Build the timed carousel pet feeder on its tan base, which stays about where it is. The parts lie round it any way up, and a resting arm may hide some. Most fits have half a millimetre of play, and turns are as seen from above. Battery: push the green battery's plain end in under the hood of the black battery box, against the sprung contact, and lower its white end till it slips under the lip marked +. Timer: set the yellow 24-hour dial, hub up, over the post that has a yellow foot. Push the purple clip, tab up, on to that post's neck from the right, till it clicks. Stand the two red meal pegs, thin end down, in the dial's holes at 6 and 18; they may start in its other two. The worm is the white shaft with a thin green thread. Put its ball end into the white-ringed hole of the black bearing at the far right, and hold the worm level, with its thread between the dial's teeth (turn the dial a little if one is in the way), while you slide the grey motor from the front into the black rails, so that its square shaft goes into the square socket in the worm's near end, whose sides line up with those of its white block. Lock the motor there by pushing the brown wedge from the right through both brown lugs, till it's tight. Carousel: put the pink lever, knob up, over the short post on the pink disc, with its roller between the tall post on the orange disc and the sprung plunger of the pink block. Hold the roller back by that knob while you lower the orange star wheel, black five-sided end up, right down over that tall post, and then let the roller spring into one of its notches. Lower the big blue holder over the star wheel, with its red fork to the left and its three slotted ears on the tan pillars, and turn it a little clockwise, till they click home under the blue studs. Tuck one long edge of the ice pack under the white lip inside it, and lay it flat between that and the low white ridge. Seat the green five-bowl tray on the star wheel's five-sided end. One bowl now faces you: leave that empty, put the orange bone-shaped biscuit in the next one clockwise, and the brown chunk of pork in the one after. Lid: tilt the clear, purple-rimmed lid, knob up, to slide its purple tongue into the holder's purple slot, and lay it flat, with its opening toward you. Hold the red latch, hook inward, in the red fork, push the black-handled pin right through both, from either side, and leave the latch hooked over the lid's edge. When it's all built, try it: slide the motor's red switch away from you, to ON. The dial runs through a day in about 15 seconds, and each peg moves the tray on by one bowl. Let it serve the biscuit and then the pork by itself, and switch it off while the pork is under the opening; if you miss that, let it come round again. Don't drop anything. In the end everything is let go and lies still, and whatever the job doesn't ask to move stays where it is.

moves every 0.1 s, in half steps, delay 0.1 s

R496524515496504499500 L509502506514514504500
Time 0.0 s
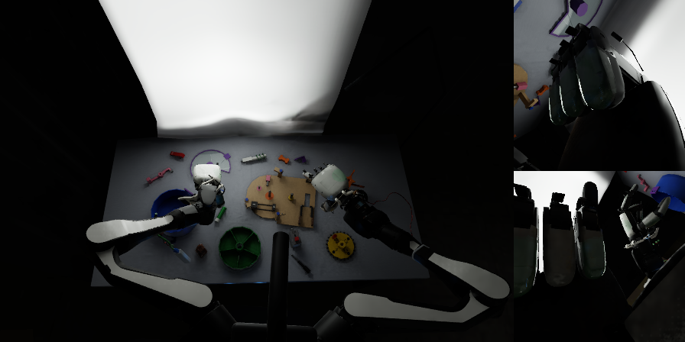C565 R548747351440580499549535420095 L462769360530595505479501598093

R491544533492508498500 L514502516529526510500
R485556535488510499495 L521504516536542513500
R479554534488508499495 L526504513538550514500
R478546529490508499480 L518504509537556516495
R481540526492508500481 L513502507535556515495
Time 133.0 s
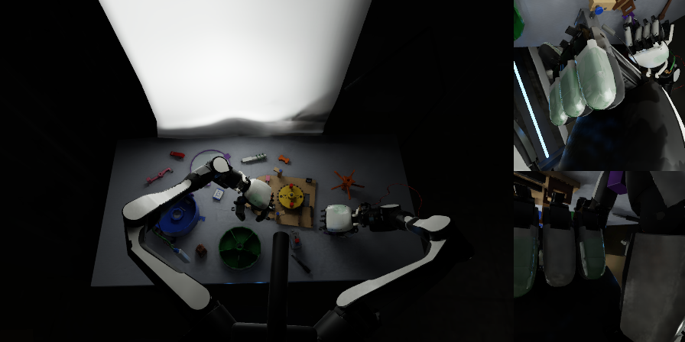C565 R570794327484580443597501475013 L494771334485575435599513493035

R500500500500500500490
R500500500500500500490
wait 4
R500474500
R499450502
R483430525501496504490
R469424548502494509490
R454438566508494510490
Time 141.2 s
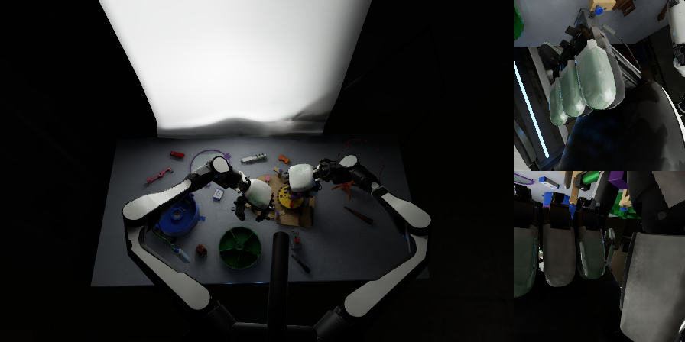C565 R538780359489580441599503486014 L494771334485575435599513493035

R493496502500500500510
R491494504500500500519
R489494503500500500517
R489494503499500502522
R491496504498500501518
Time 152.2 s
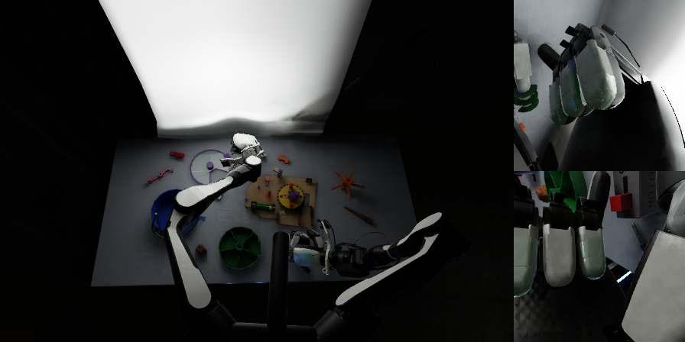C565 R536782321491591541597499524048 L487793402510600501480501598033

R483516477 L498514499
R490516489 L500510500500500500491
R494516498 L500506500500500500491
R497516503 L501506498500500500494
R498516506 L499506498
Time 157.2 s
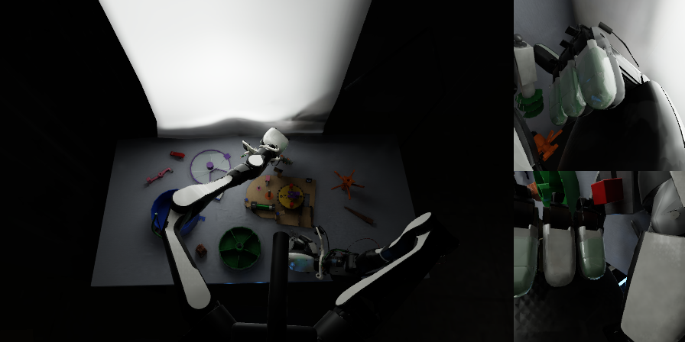C565 R533789318491592539597500522029 L520783402517599503558488581015

L585472458506562500490
L581472451506562502490
L575472441505562503490
L570472438507562506490
L563476432505562505490
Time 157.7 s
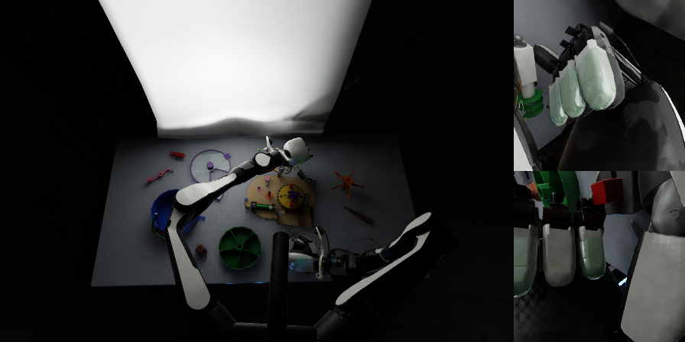C565 R533789318491592539597500522029 L536779390515599498588487545015

L560476429505562505490
L552482429506560510490
L545488431507560512490
L534508449508546510490
L524524465506534510490
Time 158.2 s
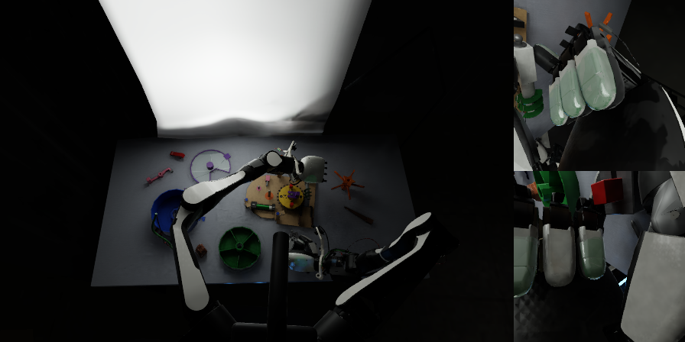C565 R533789318491592539597500522029 L547778374505600497600494496015

L512536485503516505490
L505542495
L504526501
L503504503
L507490504
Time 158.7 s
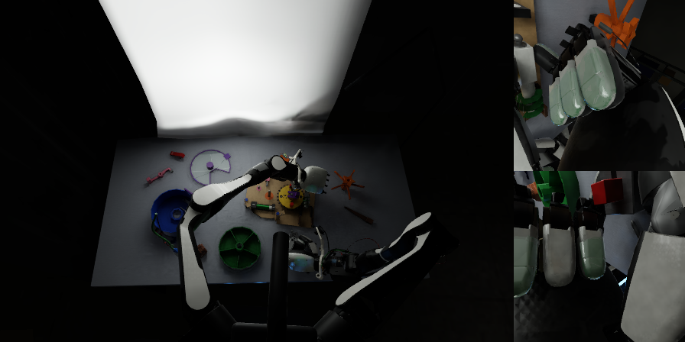C565 R533789318491592539597500522029 L548786370501600499599499486015

L507488504
L507488504
L507488504
L507490504
L506492502
L502496501
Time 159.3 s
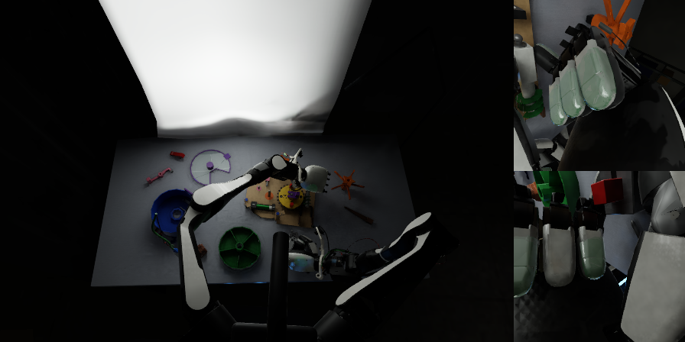C565 R533789318491592539597500522029 L549785371502600499599498486015

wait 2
L501504502
L503508505501502502490
L503512503
L504516501
L502518499
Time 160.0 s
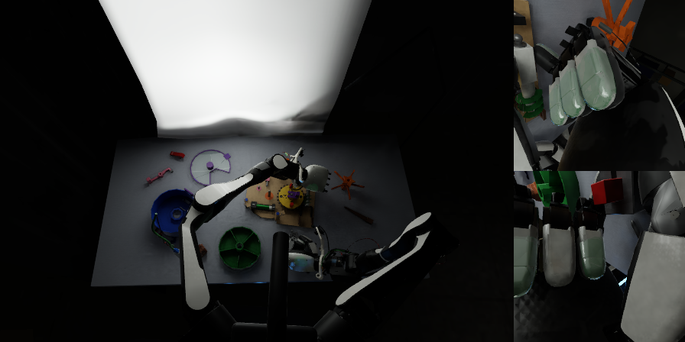C565 R533789318491592539597500522029 L549786372501600500599499485015

L501518498
L501516498
L501516498
L501516498
L501510498
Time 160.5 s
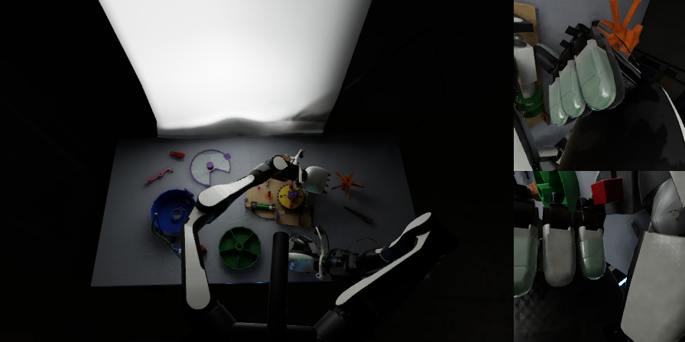C565 R533789318491592539597500522029 L550790372501600500599499485015

L501506498
hold
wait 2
L502500499
L502500501
hold
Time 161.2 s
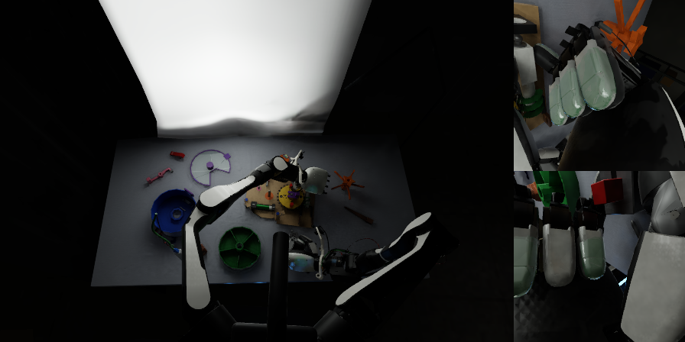C565 R533789318491592539597500522029 L550791372501600500599499485015

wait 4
L502500501
hold
L501500502
hold
hold
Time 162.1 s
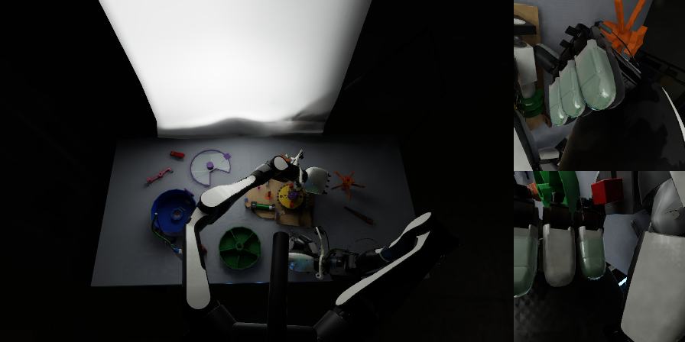C565 R533789318491592539597500522029 L550791372501600499599499485015

L501498502
hold
L503498505
L502498507
L502496507
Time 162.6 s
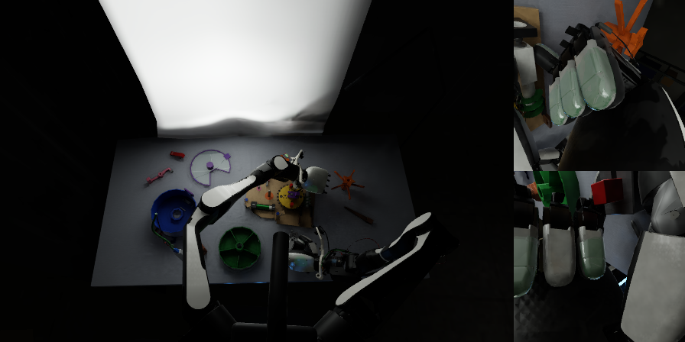C565 R533789318491592539597500522029 L550791373501600499599499485015

L502498507
L501498511
L503498513
L501498511
L501498504
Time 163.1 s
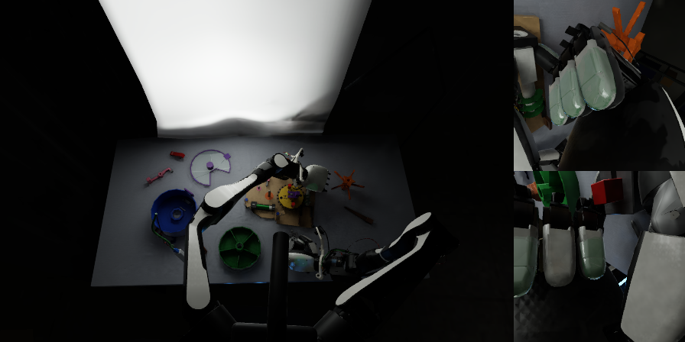C565 R533789318491592539597500522029 L550791375501600499599499485015

hold
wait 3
R499478502
R500456500
R509438513502508501490
R518432525504518501490
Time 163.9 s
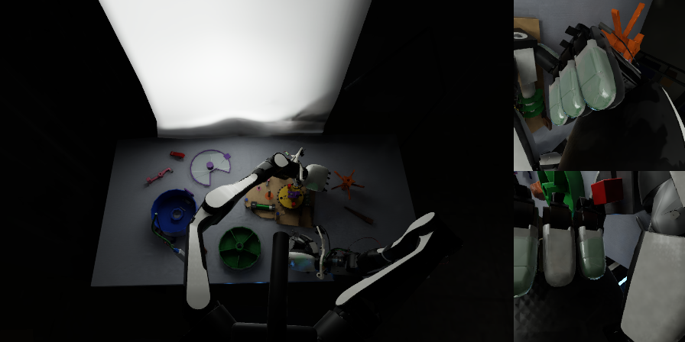C565 R533784318491592538598501521029 L550791374501600499599499485015

R542444554506532502490
R557456573508542502490
R549492567503540503490
R533520554499534504490
R511538530497516503490
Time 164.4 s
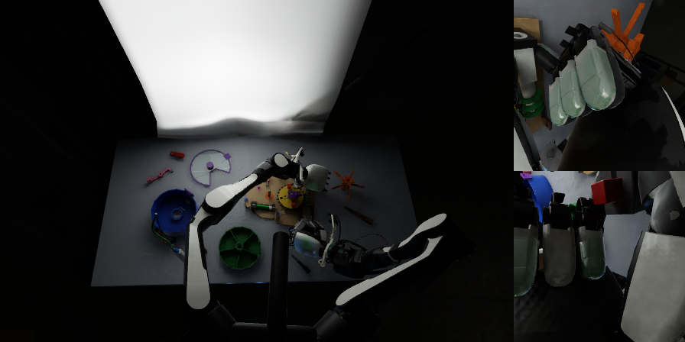C565 R545778332503591541599502490029 L550791374501600499599499485015

R498542516
R495526505
R496512501
R496502499
hold
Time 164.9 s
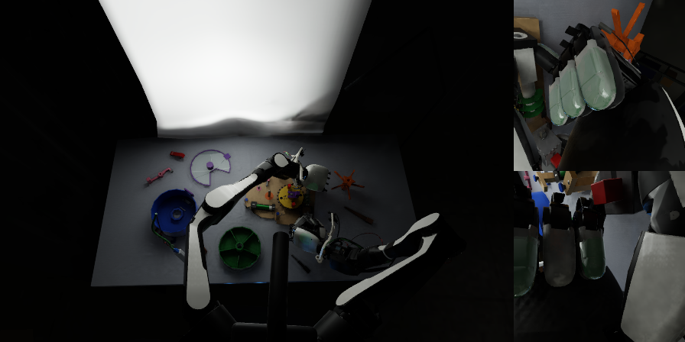C565 R544783334503591541599503488029 L550791374501600499599499485015

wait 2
R500506500
R498512501
R499514502
R499516502
R500516500
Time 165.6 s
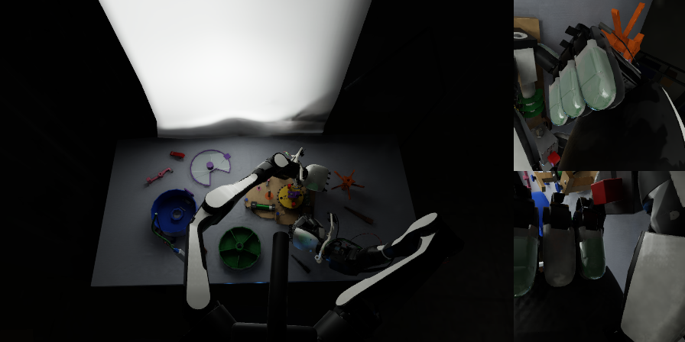C565 R544785334502591541599503488029 L550791374501600499599499485015

R500516500501498498490
R500510506
R501506513
R502502515
R502502515
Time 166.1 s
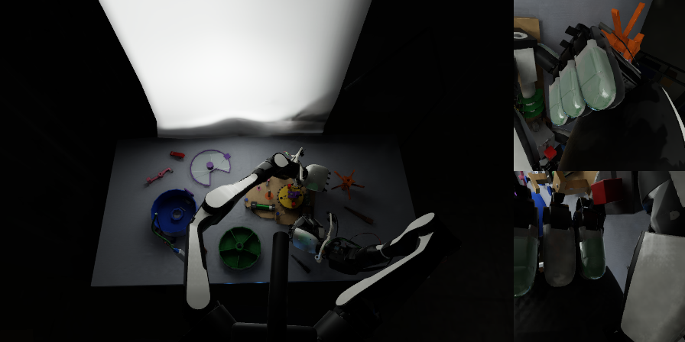C565 R544787335502591541599502489029 L550791374501600499599499485015

R502500517
R504500518
R500500500
R500500500
hold
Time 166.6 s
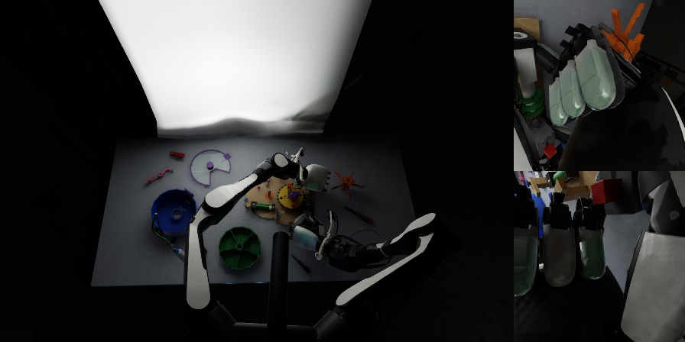C565 R545787337503591541599502489029 L550791375501600499599499485015

hold
hold
R500500506
R501500513
R502500515
R500500500
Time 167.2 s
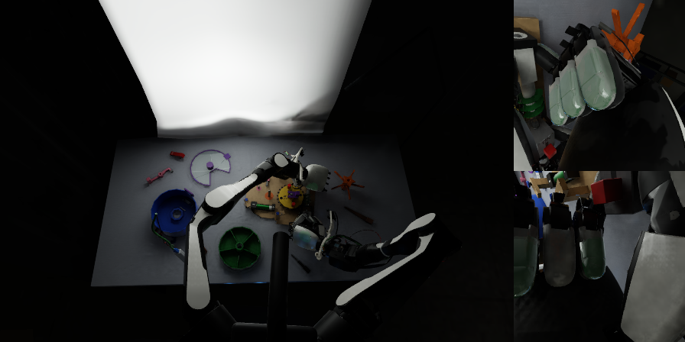C565 R545787338502591541599502489029 L550791375501600499599499485015

R500500500
hold
hold
hold
R501500502
R501500504
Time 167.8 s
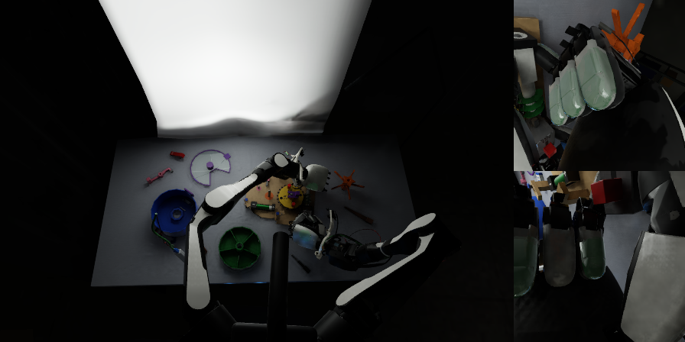C565 R545787338503591541599502489029 L550791375501600499599499485015

R500500506
R502500509
R503500513
R503500513
R503500513
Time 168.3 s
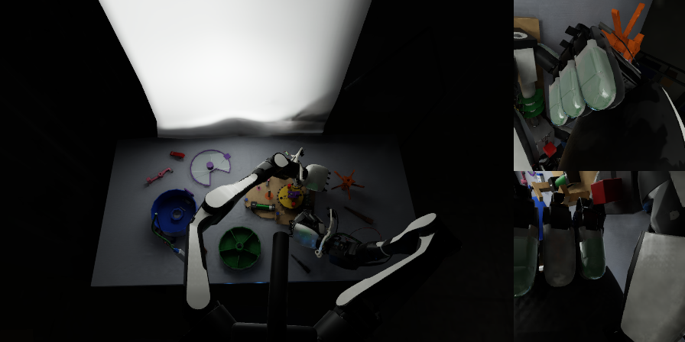C565 R545787339502591541599502489029 L550791375501600499599499485015

R502500515
R502500515
R502500515
R502500515
R502500515
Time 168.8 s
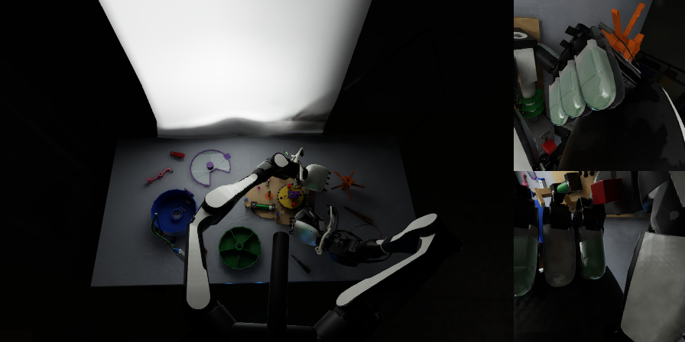C565 R545787342502591541599502489029 L550791375501600499599499485015

R502500515
R502498515
R502500515
R502500517
R503500511
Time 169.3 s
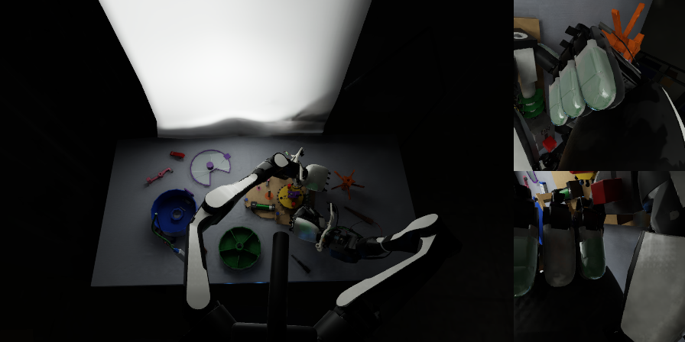C565 R545787345502591541599502489029 L550791375501600500599499485015

R502500507
hold
hold
L500500500499500502515
L500500500499500502515
L499500502500500500512
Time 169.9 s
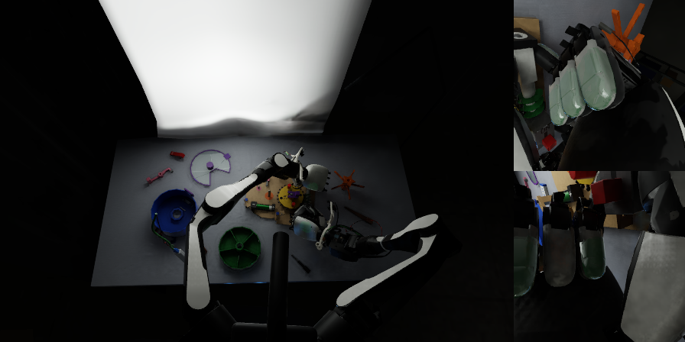C565 R546787345502591541599502489029 L550791375500600499599499485016

L498504501502502501507
L494510498501502502506
L494510498499500504505
L494510498
L494510498
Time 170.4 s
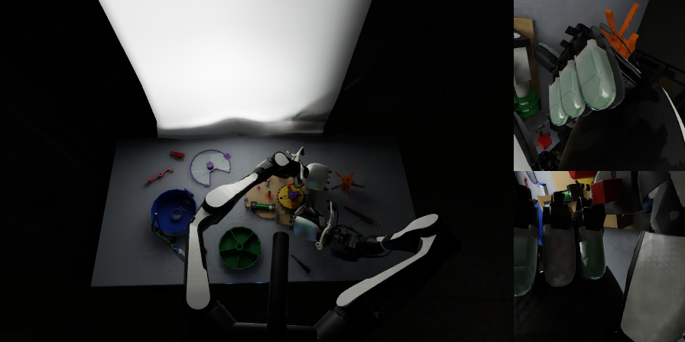C565 R545787345503591541599502490029 L551790375501600499599498485021

L494510498
L494510498
L494510498
L494510498
L494510498
L496508499
L496504499
L498504499
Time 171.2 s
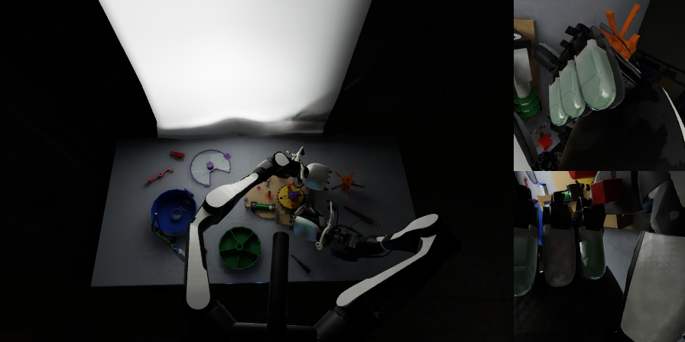C565 R545787345503591541599502490029 L551790375501600499599499485021

L498504499
L498504499
L498504499
L496504499
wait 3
R500500500500500500515
R500500500500500500515
R500500500500500500510
R499500498498500499507
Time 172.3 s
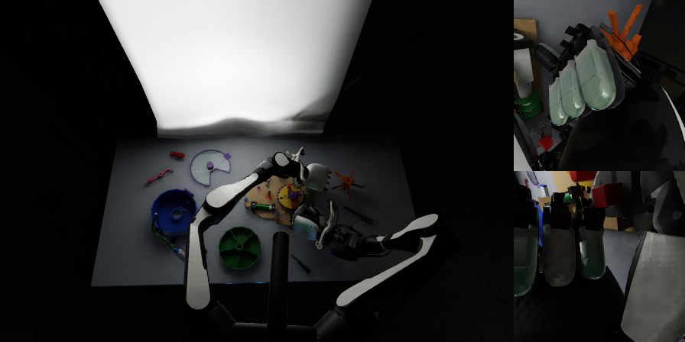C565 R546787346503591542599502489032 L551790375500600499599499485021

R499500496498500501506
R499500496499500502505
R499500496500498500505
R499502496498498499505
R501502496498500499505
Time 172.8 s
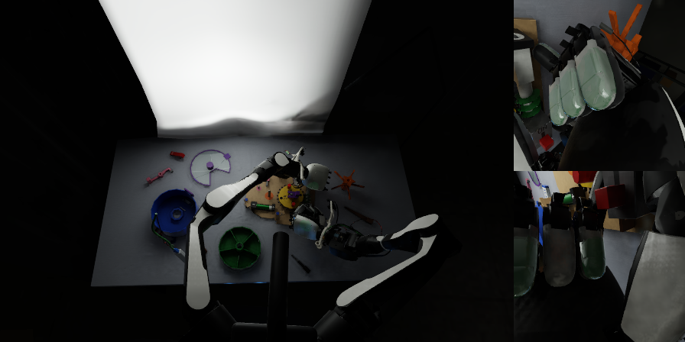C565 R545787346502591541599503489033 L551791375500600499599499485021

R501502496500500500505
R499502496500500500505
R499502496500500500505
R501502496498500499505
R499502496498498499505
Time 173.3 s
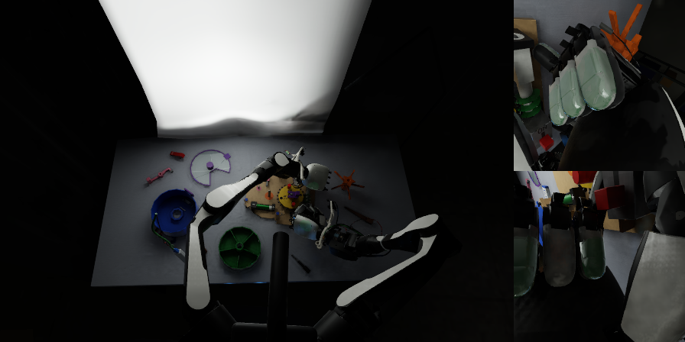C565 R545787346502591541599503489034 L551791375500600499599499485021

R499502496
R501502496
R501502496
R501502496
R499502496
R500502494
R499502496
R499502496
R500502494
R501500496
R501500496
R499502496
R499502496
R499502496
R501500496
R501500496
R499502496
R499502496
R499474496 L501472498
R499448496 L500446494
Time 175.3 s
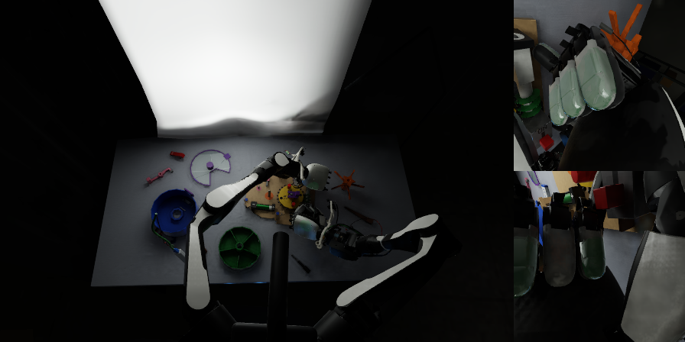C565 R546786346502592540599502489034 L550790374499600498599501485021

R504434499498508508500 L484426500502502494500
R508436500495518513500 L464422505502502492500
R521456497486534523500 L410448512500500494496
R531468494479546532500 L374468517499498496500
R544484489475554531505 L350492519496494499489
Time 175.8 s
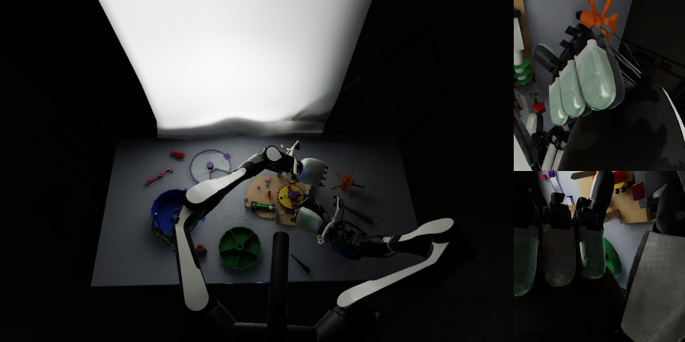C565 R548775347497594534595513472034 L542776373504600498598495482021

R554494483474556528505 L346504520498490501490
R559504478472556528508 L353522517497488503483
R565508480473558526508 L359532519499486504488
R570514479475558524511 L381550519502484507500
R570514477477560525510 L403562514502482509500
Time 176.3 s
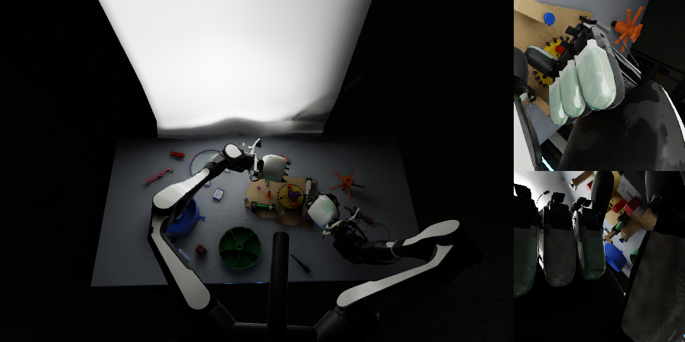C565 R564776343482597515559522422037 L506782379502600500600498490000

R573518474479560524512 L448560507500488506500
R575520474480560522510 L483554502
R577522473480562520511 L502532501
R575520472482564520510 L507512498
R575520472486564521509 L504500499
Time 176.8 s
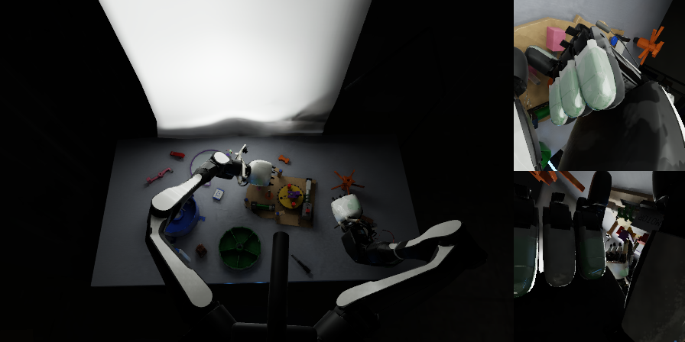C565 R581781337468594511504513401046 L500792379499600500600501495000

R576522470487562519507 L503498503
R578520471488560515506 L503500503
R573518474490558514505 L501500502
R557514480495544511505
R542512482496532507505
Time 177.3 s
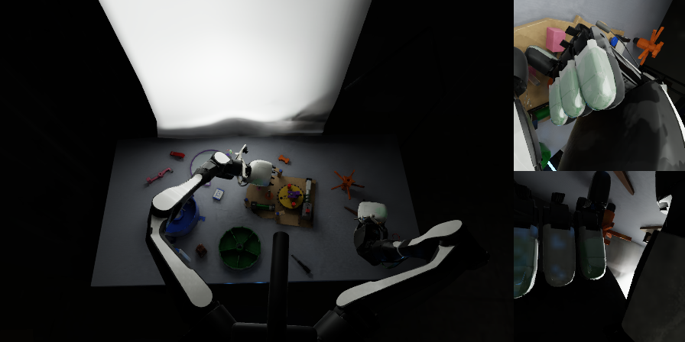C565 R597786331460589522453501412048 L500792379499600500600501496000

R524506488498516501505
R510502494498506499505
R501500496498500499505
R501500498498500499505
R501500498500500500505
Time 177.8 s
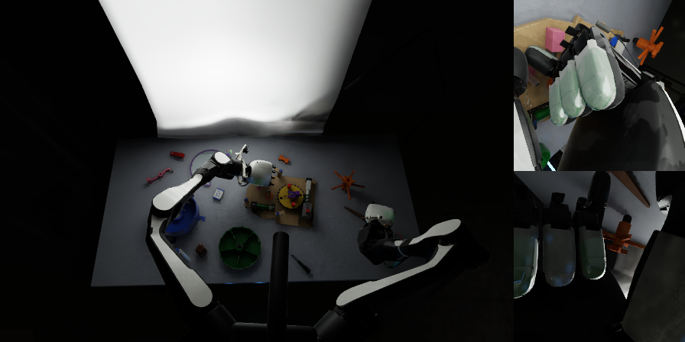C565 R600787330461589524447500415048 L500792379499600500600501496000

R501500498500500500505
R501500496500498500505
R499500496500498500505
R501500496498500499505
R501500496498500499505
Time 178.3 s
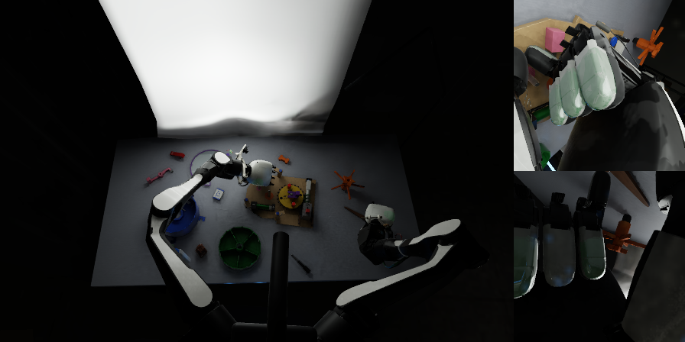C565 R600787330461589524448500415048 L500792379499600500600501496000

R501500498498500499505
R501498498500500500505
hold
hold
hold
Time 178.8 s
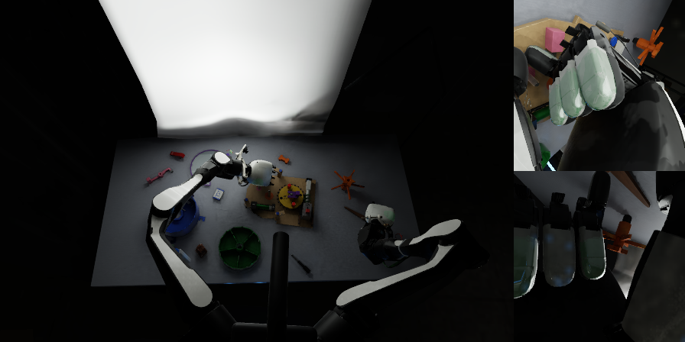C565 R600787330461589524447499415048 L500792379499600500600501496000

hold
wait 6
R511506520500500500491
R523512539500498500491
R520510534501500498494
R515514531500500500485
